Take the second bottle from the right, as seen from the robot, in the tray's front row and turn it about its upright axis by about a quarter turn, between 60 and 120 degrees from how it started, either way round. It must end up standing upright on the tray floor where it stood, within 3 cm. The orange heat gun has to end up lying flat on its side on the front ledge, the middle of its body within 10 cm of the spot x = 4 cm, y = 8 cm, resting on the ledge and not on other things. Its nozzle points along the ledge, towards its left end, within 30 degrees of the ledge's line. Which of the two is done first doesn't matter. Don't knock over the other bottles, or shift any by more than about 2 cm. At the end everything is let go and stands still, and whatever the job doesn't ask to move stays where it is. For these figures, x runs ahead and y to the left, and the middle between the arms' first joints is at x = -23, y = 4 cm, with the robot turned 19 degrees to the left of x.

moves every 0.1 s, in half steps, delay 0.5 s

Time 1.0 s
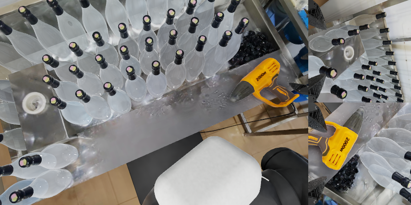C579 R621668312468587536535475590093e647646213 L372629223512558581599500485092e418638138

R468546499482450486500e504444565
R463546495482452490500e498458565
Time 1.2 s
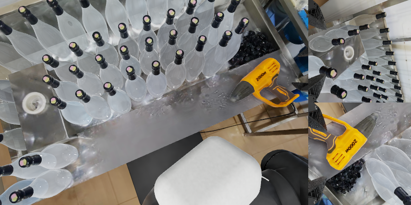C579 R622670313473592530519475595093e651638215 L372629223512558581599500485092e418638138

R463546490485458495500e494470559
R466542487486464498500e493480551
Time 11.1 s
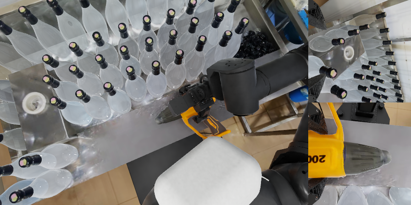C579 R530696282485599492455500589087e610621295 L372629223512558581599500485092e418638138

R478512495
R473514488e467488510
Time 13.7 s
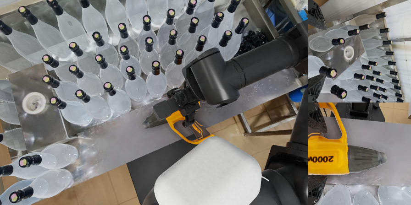C579 R519696278485598491456501590092e597607299 L372629223512558581599500485092e418638138

R553416539506510496500
R551416538506510496500
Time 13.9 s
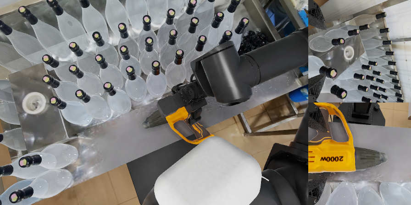C579 R523686280486599492457501590089e601601297 L372629223512558581599500485092e418638138

R552416536503510497500e548456445
R552416536503508497500e548456440
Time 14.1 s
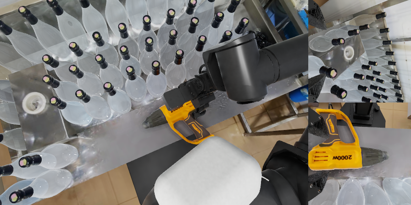C579 R528677283486599492460502591066e607594293 L372629223512558581599500485092e418638138

R546428533505508498500
R535444524505508498500
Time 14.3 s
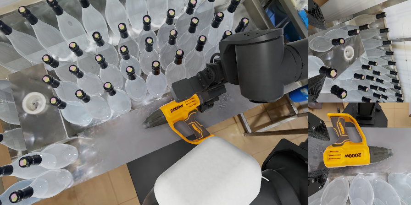C579 R534669287488599494463501593060e612589288 L372629223512558581599500485092e418638138

R518472514
R506490507
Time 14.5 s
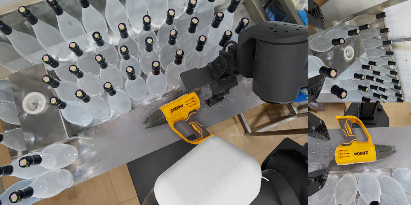C579 R538662290490599495465501594060e616586285 L372629223512558581599500485092e418638138

hold
hold
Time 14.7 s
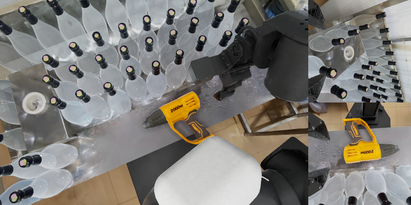C579 R544652293491600496468501595060e621581279 L372629223512558581599500485092e418638138

hold
hold
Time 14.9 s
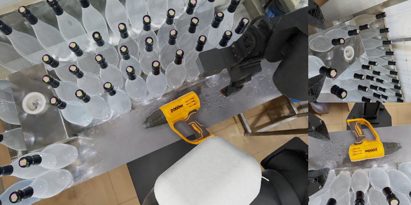C579 R547647295492600498470500596060e623580276 L372629223512558581599500485092e418638138

R498500510497502501500e497500501
R495500537496508500500e489496506
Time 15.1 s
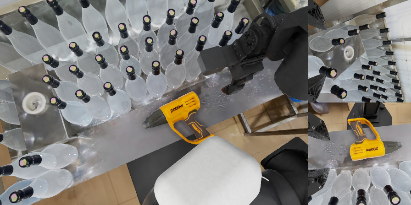C579 R548647296492600498471500596060e624580275 L372629223512558581599500485092e418638138

R496502575494518499500e477488512
R507508608495526498500e469486515
R529512633498532495500e465484515
R552516641500532489500e465484515
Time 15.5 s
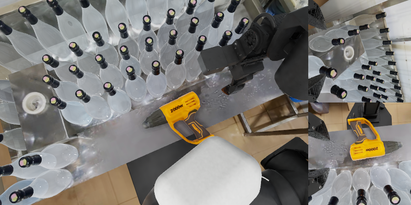C579 R548647296492600498471500596060e624580275 L372629223512558581599500485092e418638138

R568514633504530486500e466486513
R571510607506526487500e474490510
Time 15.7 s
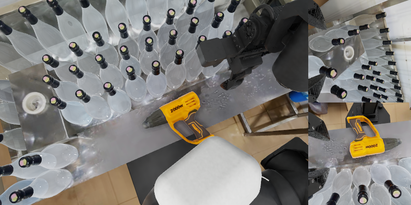C579 R547646301491600496474501597060e622579276 L372629223512558581599500485092e418638138

R552504566504518491500e484494506
R522500525502508496500e493496501
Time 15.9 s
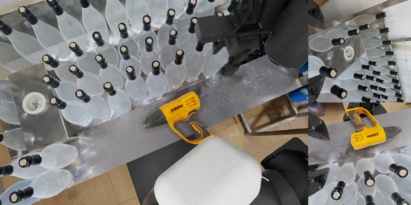C579 R548647313492600496484503599060e619577278 L372629223512558581599500485092e418638138

R504500506
R499500502
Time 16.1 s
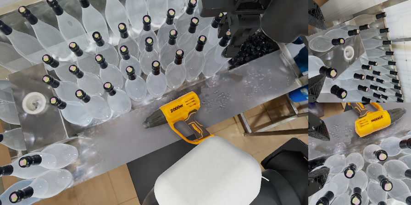C579 R553648328495600498494502600060e616576279 L372629223512558581599500485092e418638138

hold
hold
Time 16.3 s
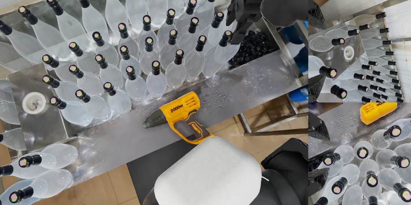C579 R560649337499600500503500600060e613575280 L372629223512558581599500485092e418638138

hold
hold
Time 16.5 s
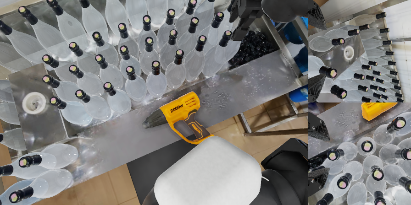C579 R562649339500600500505500600060e613575280 L372629223512558581599500485092e418638138

hold
R500512500493500497500
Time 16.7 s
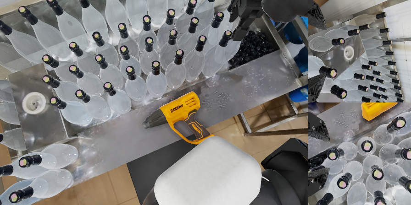C579 R562649340500600500505500600060e612575280 L372629223512558581599500485092e418638138

R500524500483500495500
R504528502484500493500
R505528502491500496500
R503530499
R501530498
R501528494
